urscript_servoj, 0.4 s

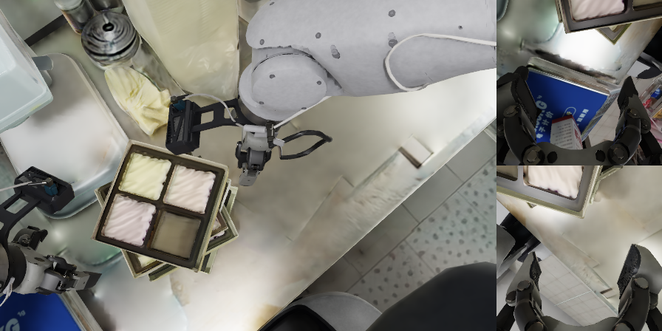R joints -116 72 113 -106 51 -16 41, 390 -132 245, 2 24 -97, 76 -63 -14, 93. L joints -22 -43 15 -93 -16 -21 -74, 427 173 244, -4 -24 -97, -89 -44 14, 93. Camera 225 -2 881, 22 -18 -96, -64 -77 0
servoj([-2.0180, 1.2638, 1.9701, -1.8504, 0.8837, -0.2739, 0.7242]) # right
rq_move(59) # right
servoj([-0.3907, -0.7571, 0.2579, -1.6213, -0.2806, -0.3641, -1.2932]) # left
rq_move(58) # left

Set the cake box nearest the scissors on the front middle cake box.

servoj([-2.0100, 1.2522, 1.9564, -1.8487, 0.8802, -0.2772, 0.7333]) # right
rq_move(57) # right
servoj([-0.4052, -0.7465, 0.2700, -1.6199, -0.2821, -0.3660, -1.2987]) # left
rq_move(56) # left
